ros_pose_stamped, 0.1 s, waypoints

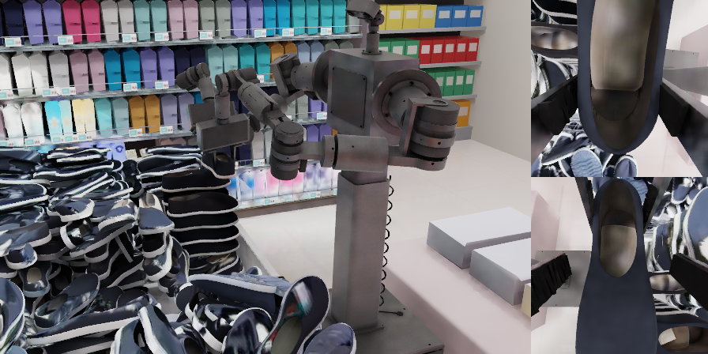R 482 -54 518, 0 58 -82, 100 0 0, 90. L 481 14 487, -8 -27 -96, -99 -7 10, 57. Camera 943 1675 1068, -32 -88 -34, -94 34 0
right_pose: {position: {x: 0.4816, y: -0.0539, z: 0.5180}, orientation: {x: -0.674, y: -0.674, z: -0.215, w: 0.214}}
right_gripper: {position: 0.0904}
left_pose: {position: {x: 0.4806, y: 0.0137, z: 0.4870}, orientation: {x: 0.728, y: -0.671, z: 0.063, w: 0.126}}
left_gripper: {position: 0.0565}

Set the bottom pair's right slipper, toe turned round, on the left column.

right_pose: {position: {x: 0.4808, y: -0.0511, z: 0.5108}, orientation: {x: -0.674, y: -0.673, z: -0.214, w: 0.214}}
right_gripper: {position: 0.0901}
left_pose: {position: {x: 0.4805, y: 0.0138, z: 0.4872}, orientation: {x: 0.728, y: -0.671, z: 0.063, w: 0.126}}
left_gripper: {position: 0.0164}
